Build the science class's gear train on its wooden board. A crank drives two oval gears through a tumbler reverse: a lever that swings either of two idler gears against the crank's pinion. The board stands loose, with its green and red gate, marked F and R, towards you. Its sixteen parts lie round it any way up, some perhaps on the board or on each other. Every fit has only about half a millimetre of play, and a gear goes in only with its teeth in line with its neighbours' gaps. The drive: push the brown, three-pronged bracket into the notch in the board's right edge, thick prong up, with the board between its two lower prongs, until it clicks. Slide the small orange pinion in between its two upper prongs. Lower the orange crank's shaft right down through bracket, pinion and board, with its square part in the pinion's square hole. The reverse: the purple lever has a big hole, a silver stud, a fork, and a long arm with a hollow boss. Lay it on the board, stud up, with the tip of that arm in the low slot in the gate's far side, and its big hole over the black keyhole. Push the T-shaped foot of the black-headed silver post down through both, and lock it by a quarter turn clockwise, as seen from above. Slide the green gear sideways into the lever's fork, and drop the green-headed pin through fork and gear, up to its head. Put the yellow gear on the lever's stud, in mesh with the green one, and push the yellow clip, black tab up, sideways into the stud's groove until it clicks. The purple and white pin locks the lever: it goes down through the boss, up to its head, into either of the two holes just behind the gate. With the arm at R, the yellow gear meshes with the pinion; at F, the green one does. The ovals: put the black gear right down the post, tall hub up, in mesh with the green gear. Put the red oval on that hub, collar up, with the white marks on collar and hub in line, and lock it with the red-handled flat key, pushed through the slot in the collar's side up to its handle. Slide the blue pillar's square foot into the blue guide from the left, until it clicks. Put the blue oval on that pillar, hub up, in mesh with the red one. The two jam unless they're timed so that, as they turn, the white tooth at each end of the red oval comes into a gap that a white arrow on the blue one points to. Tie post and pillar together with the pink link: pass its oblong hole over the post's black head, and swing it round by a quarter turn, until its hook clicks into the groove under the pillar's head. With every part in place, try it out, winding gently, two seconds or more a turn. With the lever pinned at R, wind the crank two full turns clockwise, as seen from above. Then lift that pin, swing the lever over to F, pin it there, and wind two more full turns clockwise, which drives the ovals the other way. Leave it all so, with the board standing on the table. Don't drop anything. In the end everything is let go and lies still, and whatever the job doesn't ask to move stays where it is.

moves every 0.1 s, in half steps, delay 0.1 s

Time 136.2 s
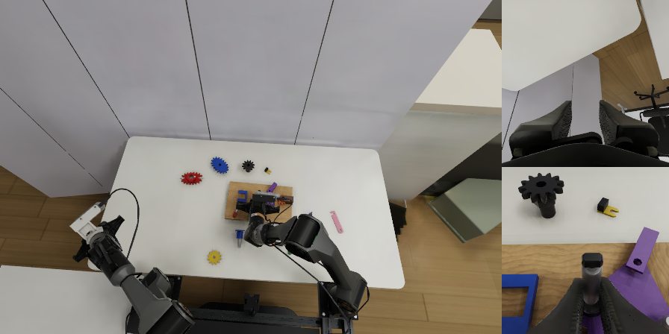C561 R508763364508551586600499492011 L377725314447574542437498422032

R501508496508500510490
R500508498507500507490
R498510500503502505490
R498514500498500500490
R498518502493500495490
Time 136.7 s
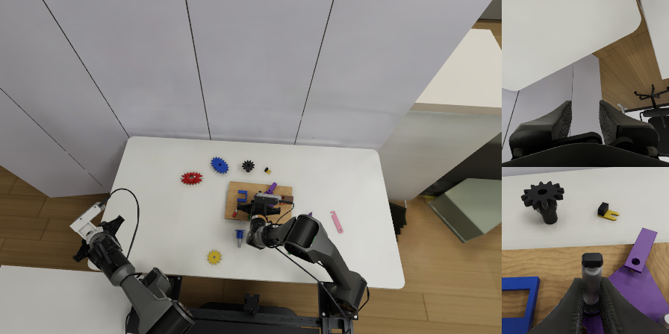C561 R508762364506547588600504491011 L377725314447574542437498422032

R498520502489500494490
R498524502487500494490
R498524500489502496490
R498522500490502498490
R500520500492502501490
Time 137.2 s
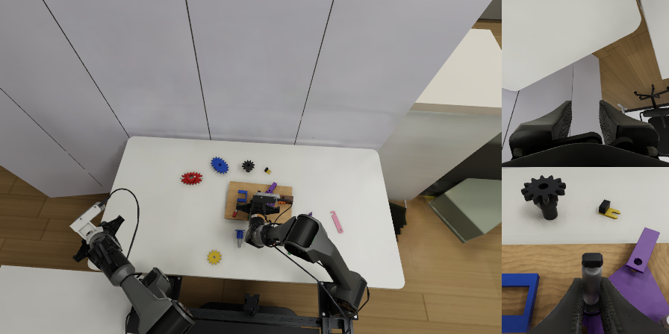C561 R508763364507549587600499492011 L377725314447574542437498422032

R500518500494502501490
R500518498494502501490
R500518498494502501490
R500516500
R500514498
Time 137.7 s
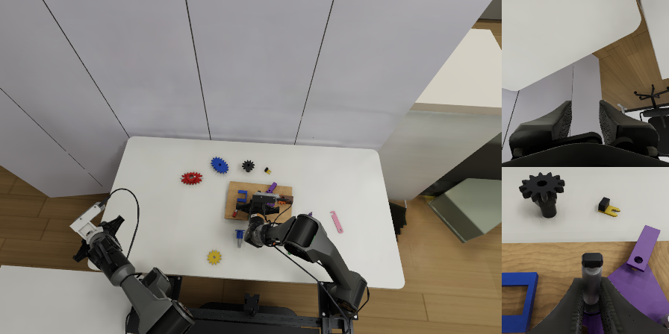C561 R508763364508550586600499492011 L377725314447574542437498422032

R498512498
R499512496
R499512496
R499510496
R500500500500500500490
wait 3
R503502496503500505490
R503504494507502509490
R503504494507502509490
R504496499505500505490
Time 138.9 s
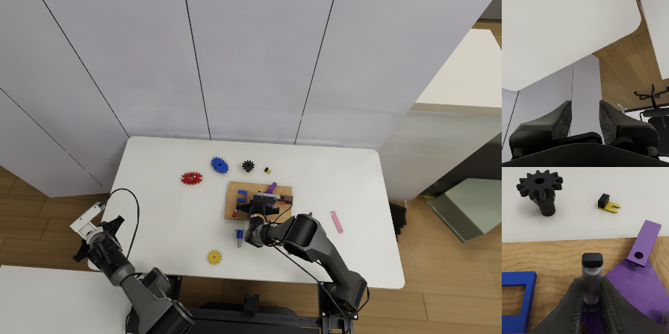C561 R508765364507550586600503490011 L377725314447574542437498422032

R504496499505500509490
R504498499504500513490
R502500498499500508490
R500504498491498503490
R500502498490500496490
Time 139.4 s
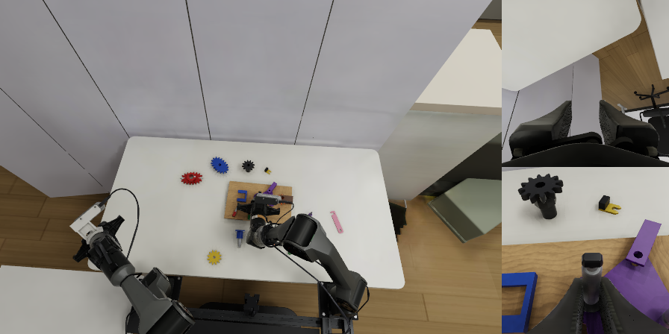C561 R508765364505549587599506491011 L377725314447574542437498422032

R498502498492500490490
R499502496500502490490
R499502494506502489490
R503500494511502496490
R503498494514500500490
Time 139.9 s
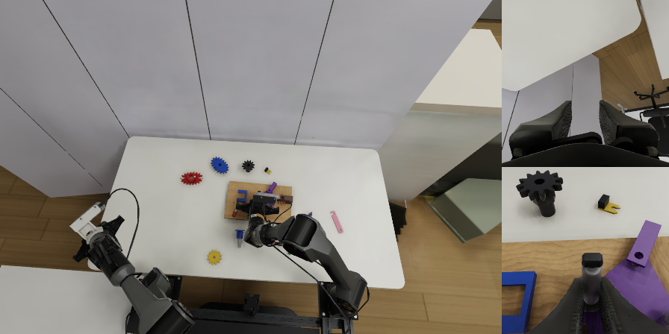C561 R508765364508550586600501490011 L377725314447574542437498422032

R505498495510500510490
R507498495508500514490
R507500497502500514490
R504504499494500513490
R502504498489500502490
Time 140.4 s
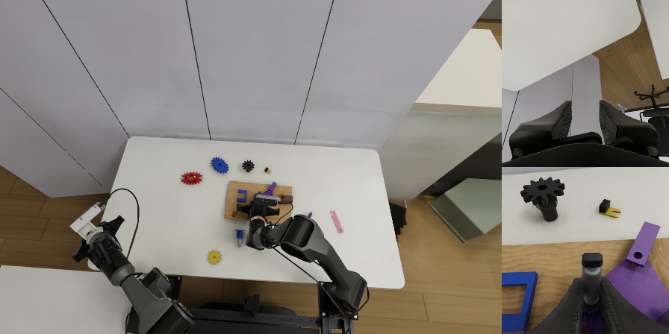C561 R508765364506546589600504492011 L377725314447574542437498422032

R500504498487502494490
R500506498488502490490
R500510498488502490490
R501508496491500494490
R501508496492500499490
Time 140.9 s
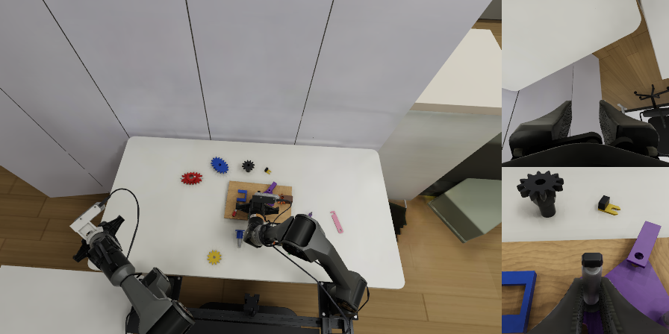C561 R507765365509550586600500490011 L377725314447574542437498422032

R503508496494500501490
R501508496
R501508496
R503508496
R503508496
R501508496
R503504496493500503490
R503498496495500507490
R503498496492500509490
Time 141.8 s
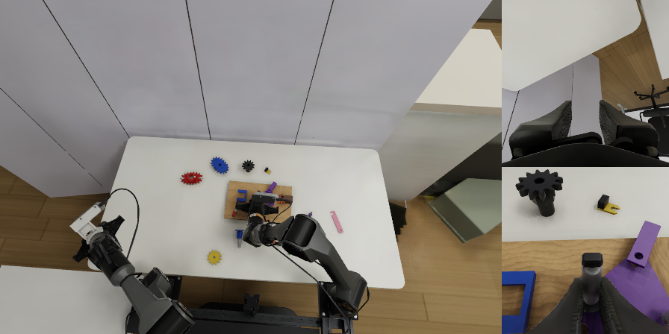C561 R507765365509551586599500490011 L377725314447574542437498422032

R503496496494500509490
R503496496497500508490
R503498496497500506490
R503498496498500512490
R503498496499500518490
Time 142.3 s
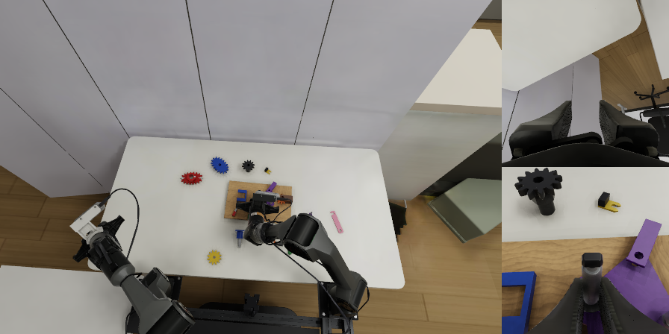C561 R508765365508553585599502490011 L377725314447574542437498422032

R503502496494500513490
R502504498489500506490
R501504496488502498490
R499504496489502492490
R499504494497502491490
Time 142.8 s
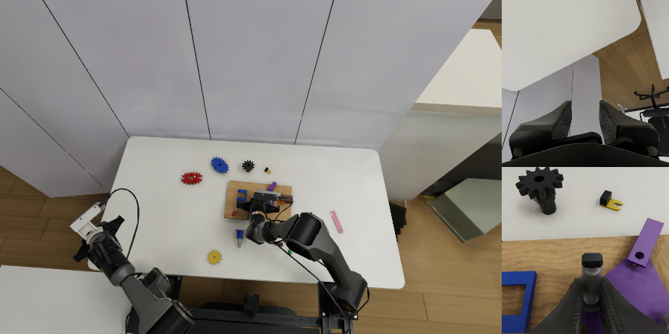C561 R508765365506555583600503491011 L377725314447574542437498422032

R501504492504502490490
R503502492511502496490
R503500492514500500490
R505500493511500508490
R507500493508500514490
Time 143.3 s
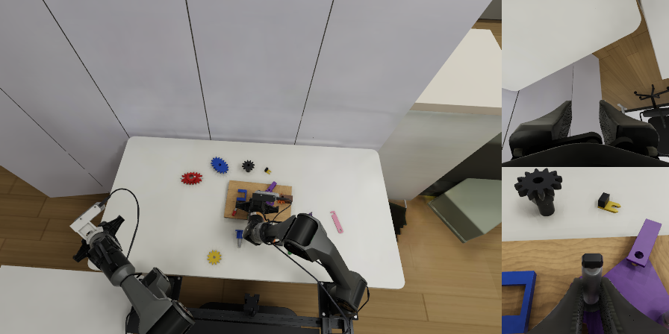C561 R507765365508552585599502489011 L377725314447574542437498422032

R505502495500498512490
R505506497492498511490
R503504496492500501490
R499506494492500490490
R499508494494502489490
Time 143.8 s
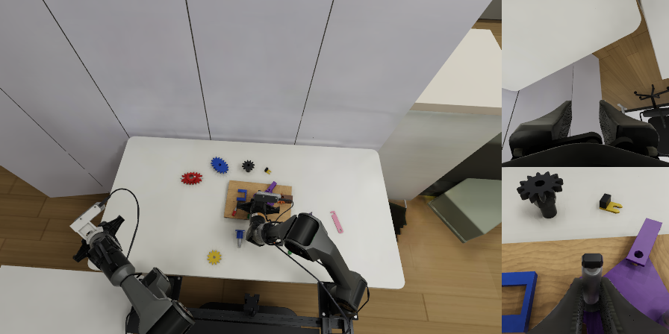C561 R508765365506552586599505491011 L377725314447574542437498422032

R501510496496502489490
R503510494499500492490
R503510494
R503510494
R503512492
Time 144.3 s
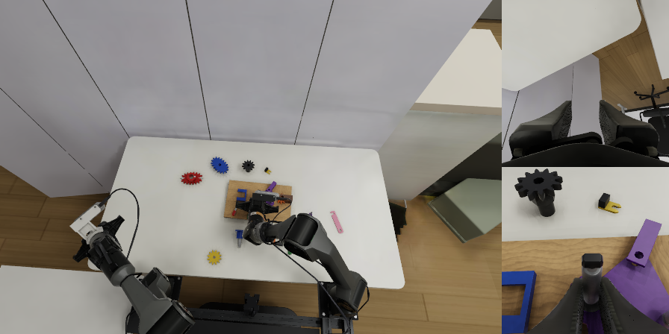C561 R507765365508553585599501490011 L377725314447574542437498422032

R503510494
R503510494
R503510492
R503510492
R503506494496498501490
R505500497495498505490
R505498497495498507490
R503496496492496509490
R503496496495496507490
R501496496497498506490
R501496496500498510490
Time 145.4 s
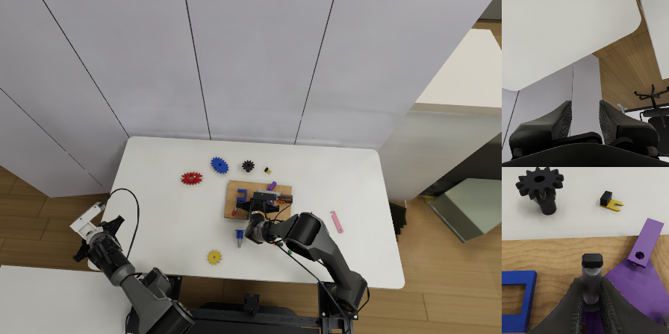C561 R507765365506555584600503491011 L377725314447574542437498422032

R501496496499500516490
R501500496494500513490
R501504496487500506490
R499504496488500500490
R499502496491502492490
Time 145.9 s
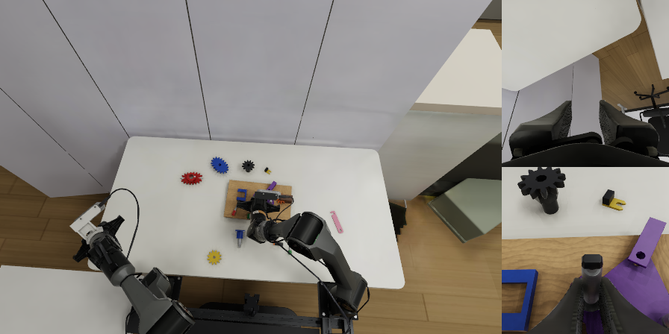C561 R507765366503556583600504493011 L377725314447574542437498422032

R499504494497502491490
R499504492504502490490
R503500492511502498490
R501498492514502502490
R503498492512502510490
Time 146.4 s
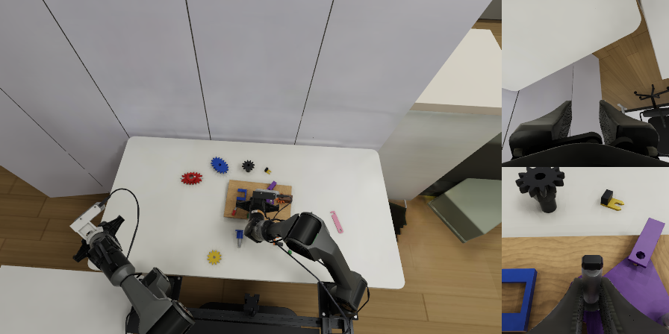C561 R507765366507555583600501491011 L377725314447574542437498422032

R505498495508500514490
R503500494500498512490
R503504496492498511490
R501504496494500501490
R497504495495500491490
